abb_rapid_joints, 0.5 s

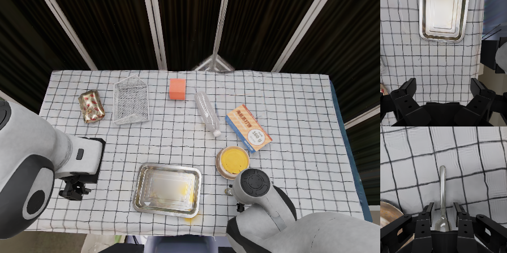R joints -8 0 10 -170 -33 166 91, 297 -228 25, -3 -14 -99, -98 21 0, 30. L joints -1 -39 -1 -153 0 111 44, 324 240 291, -4 1 -100, -100 1 4, 85. Camera 246 -22 855, 37 0 -93, 3 -100 1
T_ROB_R: MoveAbsJ [-8.1,0.0,10.1,-169.8,-33.0,165.8,91.2], vmax, fine, tool0;
T_ROB_R: g_MoveTo 30.3;
T_ROB_L: MoveAbsJ [-0.5,-39.5,-1.1,-153.4,-0.4,111.4,44.2], vmax, fine, tool0;
T_ROB_L: g_MoveTo 85.0;

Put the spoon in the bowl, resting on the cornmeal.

T_ROB_R: MoveAbsJ [-8.2,0.4,9.8,-169.5,-33.7,166.0,91.6], vmax, fine, tool0;
T_ROB_R: g_MoveTo 30.5;
